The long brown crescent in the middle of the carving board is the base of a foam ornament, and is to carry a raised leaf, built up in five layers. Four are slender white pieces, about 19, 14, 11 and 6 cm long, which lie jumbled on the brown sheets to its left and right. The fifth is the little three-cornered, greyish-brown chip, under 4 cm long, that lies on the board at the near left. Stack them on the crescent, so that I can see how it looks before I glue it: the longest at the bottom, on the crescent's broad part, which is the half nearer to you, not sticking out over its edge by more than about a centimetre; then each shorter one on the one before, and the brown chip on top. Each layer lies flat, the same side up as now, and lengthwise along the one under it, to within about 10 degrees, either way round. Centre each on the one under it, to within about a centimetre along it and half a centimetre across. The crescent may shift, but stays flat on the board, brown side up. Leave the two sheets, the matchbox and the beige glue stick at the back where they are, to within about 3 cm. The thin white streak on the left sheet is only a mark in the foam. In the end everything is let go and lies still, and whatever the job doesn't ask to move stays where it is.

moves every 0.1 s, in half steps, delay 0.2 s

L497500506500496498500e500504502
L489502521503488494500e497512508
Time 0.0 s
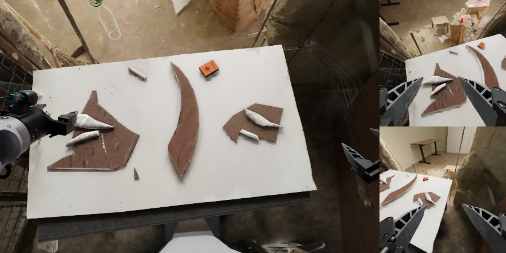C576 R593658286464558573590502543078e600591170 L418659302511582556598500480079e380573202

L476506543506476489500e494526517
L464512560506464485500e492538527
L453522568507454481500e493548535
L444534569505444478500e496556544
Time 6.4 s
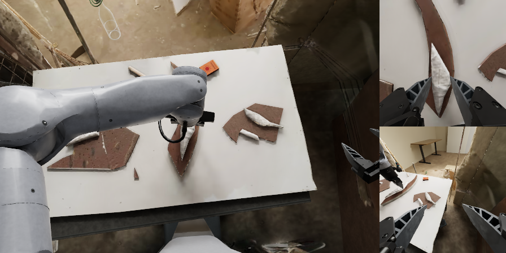C576 R593658286464558573590502543078e600591170 L494702303498600500599502490041e429605277

L500508498
L499516496
L499514496
L501512496
L500510498
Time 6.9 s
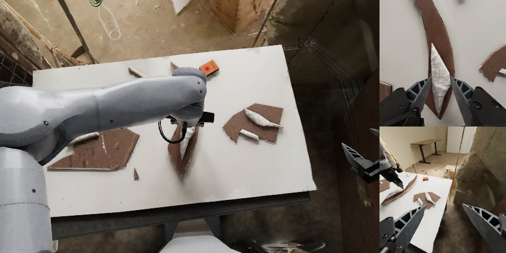C576 R593658286464558573590502543078e600591170 L494704302498600499599502490041e429605277

L500510498
L500506498
L500504498500500500514
L500504498500500500514
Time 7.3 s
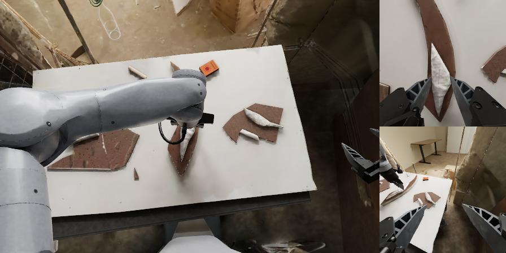C576 R593658286464558573590502543078e600591170 L494705302498600499599502490041e430606277

L500502498500500500512
hold
hold
hold
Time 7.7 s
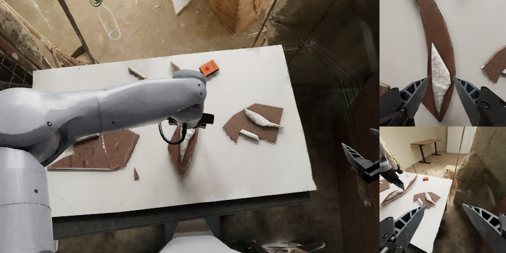C576 R593658286464558573590502543078e600591170 L494706302498600499599502490053e430606277

hold
L500490500
L500478500
L500468502
L499466504
L499466504
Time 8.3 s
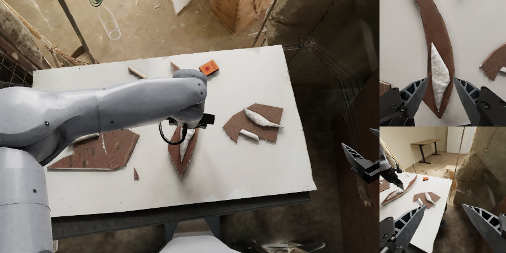C576 R593658286464558573590502543078e600591170 L494703302498600499599502489053e429605277

L497474506
L497486504
L498494502
hold
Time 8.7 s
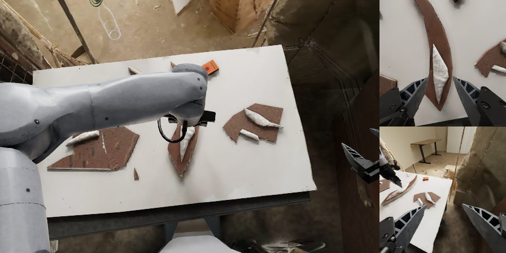C576 R593658286464558573590502543078e600591170 L494698302498600499599501489053e428602277

L497498504
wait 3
L500500502500494498500e494502497
L500502502499482494500e485512492
L496506497496468487500e470524482
L488510498492452483500e456536470
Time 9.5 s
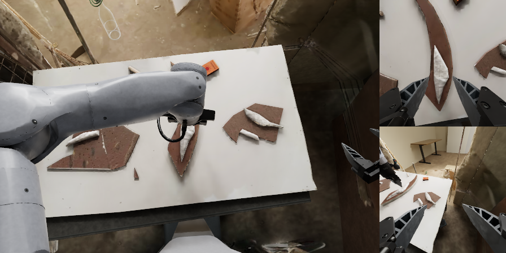C576 R593658286464558573590502543078e600591170 L494698303500600500600500495053e425604276

L477512503490438481500e445544458
L459514507488426482500e437546445
L434518509488418484500e430546434
L406522512487410488500e427540424
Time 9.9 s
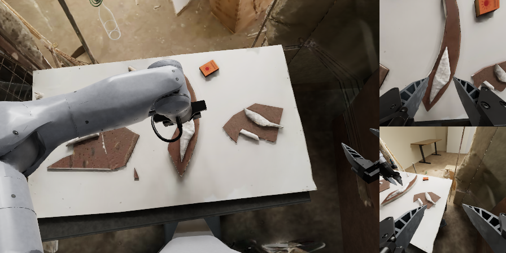C576 R593658286464558573590502543078e600591170 L490699304513599497592488537053e416610268

L380524508487406494500e426532416
L357524501486406500500e429524410
L338522491487408506500e433512408
L325520479487412510500e437500409
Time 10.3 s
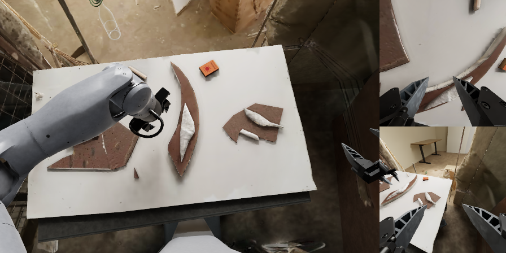C576 R593658286464558573590502543078e600591170 L471702307519598500556489582053e404616255

L327512469488418513500e445490414
L335504464490428517500e454484423
L354498460492438517500e462480434
L380492462494450515500e471478448
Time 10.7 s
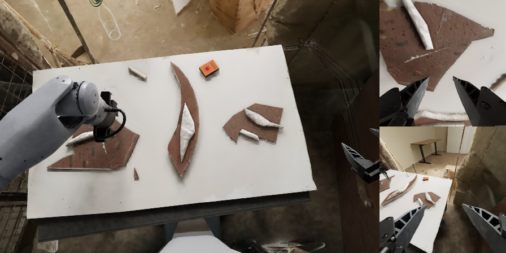C576 R593658286464558573590502543078e600591170 L433705303509600501492500600053e391615237

L409492468496466512500e479480461
L448494481497480506500e489488476
L479498491497492504500e495496491
L497502496
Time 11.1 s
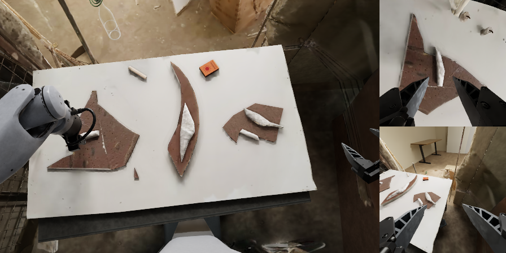C576 R593658286464558573590502543078e600591170 L415704297501600499467501595053e387612229

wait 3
R500502502e504500503
R497508506496498499500e512498514
R494518511490494499500e525494527
R491530519484490496500e538492545
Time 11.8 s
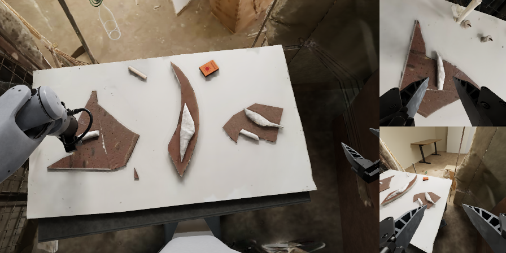C576 R593659287464558573590502543078e600591171 L413704297500600499465501594053e386612228

R488538527483488494500e546488561
R482544530479484491500e551486575
R478550531475482491500e552486592
R471554537473480488500e551486606
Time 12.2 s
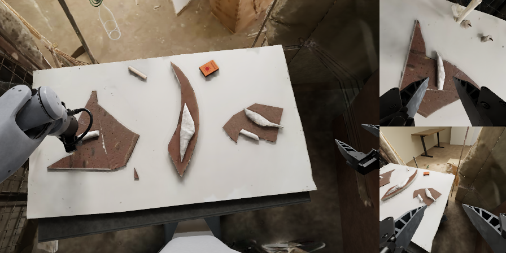C576 R592665290462567564587504548078e607589180 L413704297500600498465501594053e386612228

R466558540474478486500e545488619
R458562541472476484500e537490630
R454564540472474480500e526492641
R446562539473472478500e513494645
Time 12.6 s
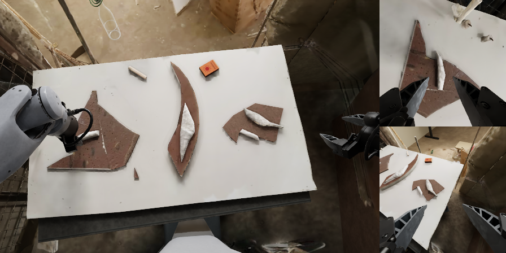C576 R586677298462582542580507559078e616586204 L413704297500600498465501594053e386612228

R441560537475472476500e497498647
R433558533477472477500e483504645
R428558527477472477500e469508641
R429546533483470476500e458508634
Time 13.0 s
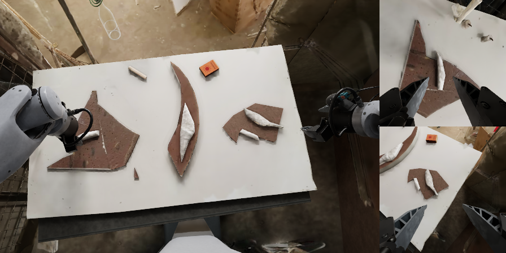C576 R576690305471593520570507571078e617586231 L413704297500600498465501594053e386612228

R425540532487472476500e448510622
R425540518487474478500e441514609
R427536515488474480500e439514597
R432530511490478483500e439514583
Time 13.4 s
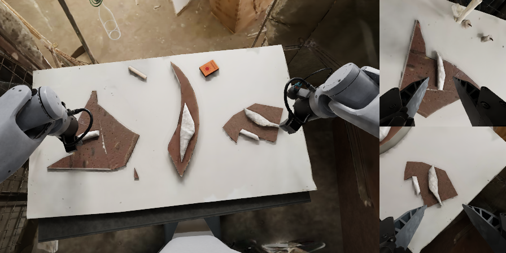C576 R565697310483598507560505580078e610588252 L413704297500600498465501594053e386612228

R438524508494480485500e443512567
R449520503496484487500e451512550
R464514501497488490500e463510535
R476508501499492494500e477506521
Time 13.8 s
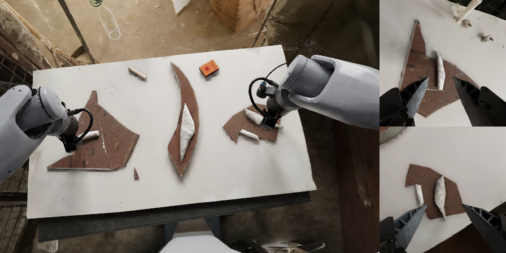C576 R553703312495600500548503588078e599590267 L413704297500600498465501594053e386612228

R488504502e489502509
R498502502
hold
hold
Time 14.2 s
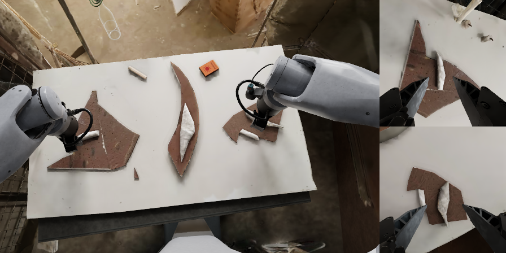C576 R549704312499600499544502590078e595591271 L413704297500600498465501594053e386612228

hold
R500510498500502500469
R498518498500502502469
R497522496500502502481
R498520498
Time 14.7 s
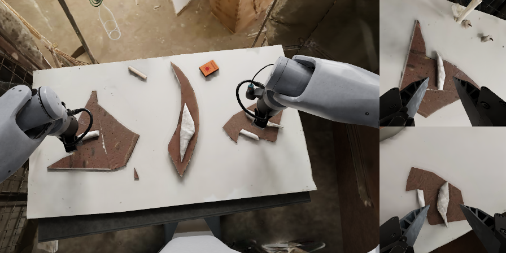C576 R549706312498600499545502589051e595592271 L413704297500600498465501594053e386612228

R498518500e484496516
R498516500e482492518
R499506504
R499504504
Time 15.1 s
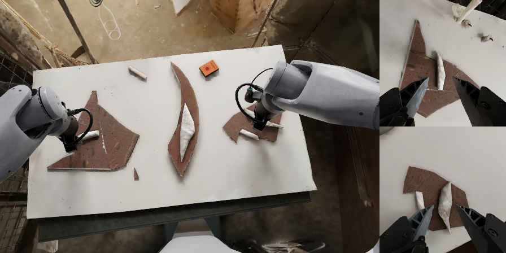C576 R549709311497600498546503589048e593593272 L413704297500600498465501594053e386612228

R500506502
R500506500500500500460
R498502498498500500460
R500500500500500500466
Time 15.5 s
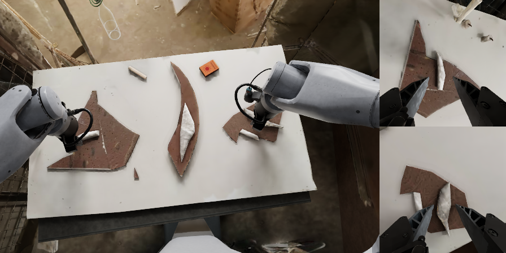C576 R549710312498600499545502589041e592592273 L413704297500600498465501594053e386612228

R500500500500500500473
R500500500500500500473
R500500500500500500473
R500488500
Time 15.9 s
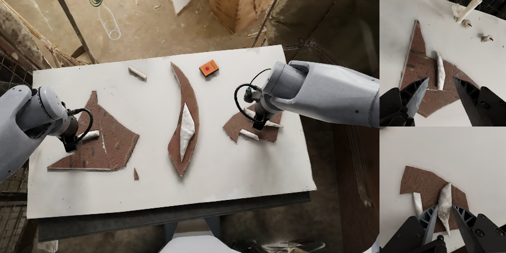C576 R549710311498600498545502589029e592592273 L413704297500600498465501594053e386612228

R500476500
R500470500e502468502
R500472500e499468504
R499482504
R497492504
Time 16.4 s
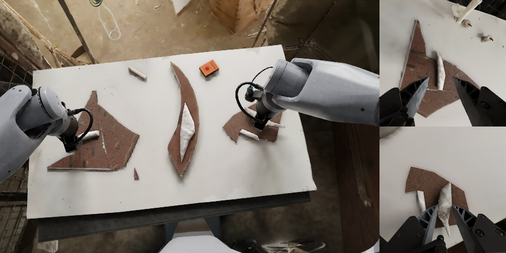C576 R549707311498600498546503589028e593589273 L413704297500600498465501594053e386612228

hold
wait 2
R492500501500496500490e496500503
R468498512506484503490e484498512
R436494524511466508490e469494524
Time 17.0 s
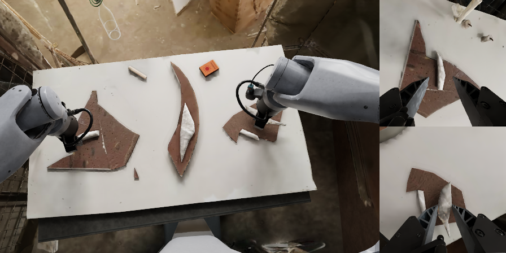C576 R549705312498600499545502589028e592587274 L413704297500600498465501594053e386612228

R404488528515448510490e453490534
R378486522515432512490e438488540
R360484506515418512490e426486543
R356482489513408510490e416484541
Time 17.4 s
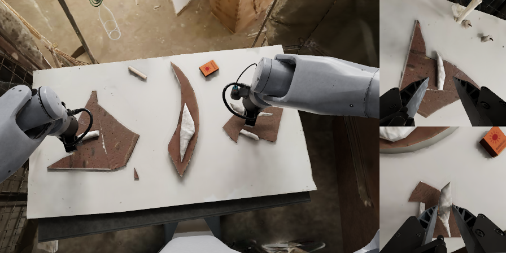C576 R532703316490599506512496599028e583585279 L413704297500600498465501594053e386612228

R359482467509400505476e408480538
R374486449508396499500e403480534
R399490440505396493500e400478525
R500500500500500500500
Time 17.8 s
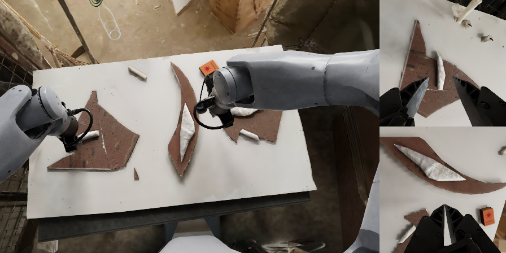C576 R508700313482598504454488588000e571583286 L413704297500600498465501594053e386612228

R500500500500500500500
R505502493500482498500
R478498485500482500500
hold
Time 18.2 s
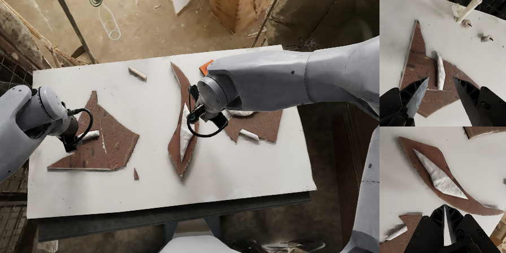C576 R501700308483599500432488572000e564581288 L413704297500600498465501594053e386612228

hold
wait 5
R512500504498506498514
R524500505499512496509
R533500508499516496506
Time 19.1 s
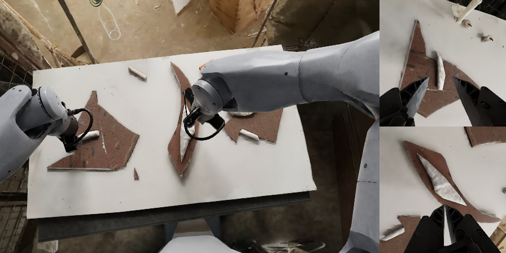C576 R501700308483599500431488572001e563581288 L413704297500600498465501594053e386612228

R527498506498514498500
R527498506498514498509
R527498506497514496509
R531498508497516496505
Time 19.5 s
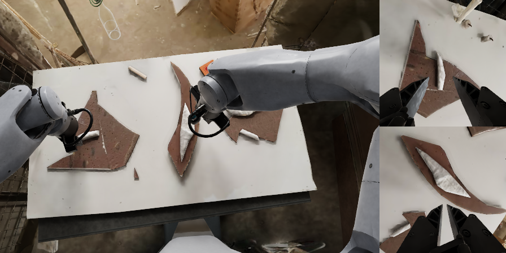C576 R506700309486599501438490578010e565581287 L413704297500600498465501594053e386612228

R531498510499516496500
R527500510498514498500
R527500508498514498510
R531500508499514496510
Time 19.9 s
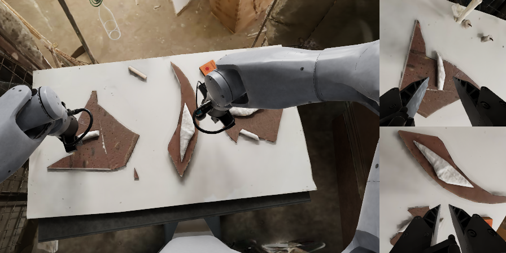C576 R511700311488599501446493584017e568580287 L413704297500600498465501594053e386612228

R533500508499516496506
R531498508499516496500
R527498508498514498500
R527498508498514498510
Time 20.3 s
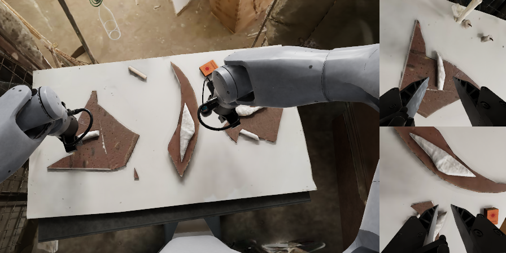C576 R517700312491600501455496589026e571580286 L413704297500600498465501594053e386612228

R531498510499514496510
R531498510499516496506
R531498510499516496500
R527500508498514498500
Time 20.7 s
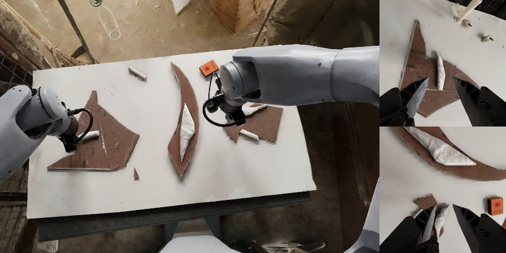C576 R522700314494600500463497593036e573580285 L413704297500600498465501594053e386612228

R525500507498512498510
R524500505498512498510
R522498505498512498506
R520498505498510498500
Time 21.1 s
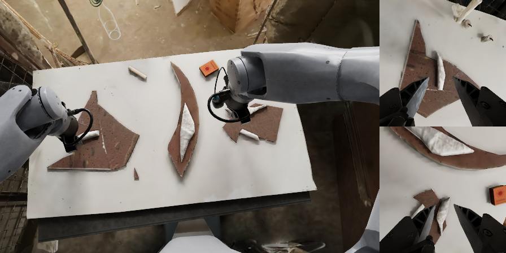C576 R527700315495600500471499596045e575580284 L413704297500600498465501594053e386612228

R520500505498508498500
R518500504498508498500
R516500504498508498500
R514500502498508498500
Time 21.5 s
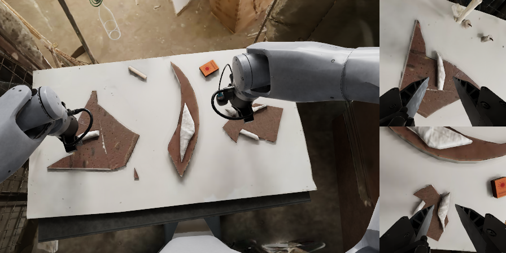C576 R530700316496600499476500597046e576580284 L413704297500600498465501594053e386612228

R512500502498506498500
R512500502498506498507
R512500502500506500507
R510500501500506500500
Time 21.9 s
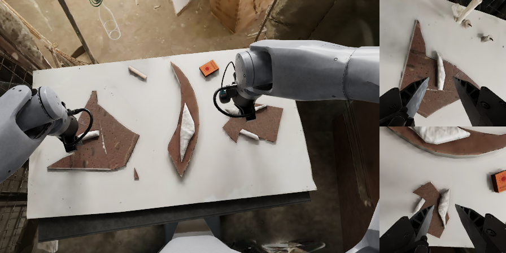C576 R532699317498600498479501598047e577580283 L413704297500600498465501594053e386612228

R510500499
R508500499498504498500
R510500499498506498500
R510500501498506500500
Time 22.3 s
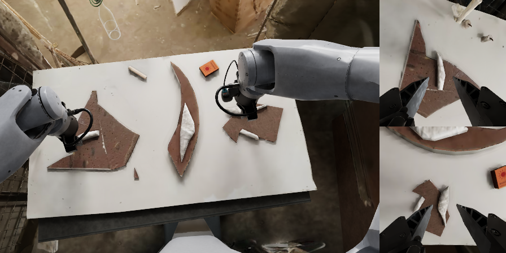C576 R534699317498600499482501598052e577580283 L413704297500600498465501594053e386612228

R510500501498506500500
R510500501
R510500501500504498500
R510500501500506498500
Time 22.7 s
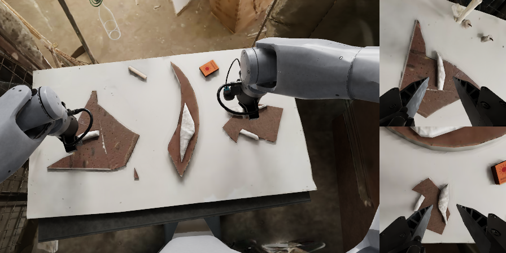C576 R535699318499600498485502599052e578580283 L413704297500600498465501594053e386612228

R508500499
R504500499
hold
hold
